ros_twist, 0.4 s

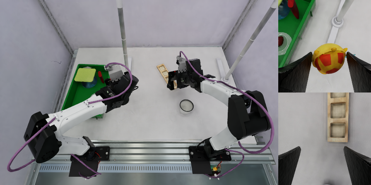R 376 -158 89, 58 41 -70, 38 -90 -21, 84. L 317 138 182, 87 20 -46, 29 -95 13, 65. Camera -118 20 847, 50 3 -87, 0 -100 -4

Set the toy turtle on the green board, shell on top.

right_twist: {linear: {x: 0.014, y: -0.006, z: -0.061}, angular: {x: -0.13, y: -0.18, z: 0.01}}
right_gripper: {position: 0.084}
left_twist: {linear: {x: 0.031, y: 0.067, z: 0.004}, angular: {x: -0.47, y: 0.07, z: 0.50}}
left_gripper: {position: 0.025}
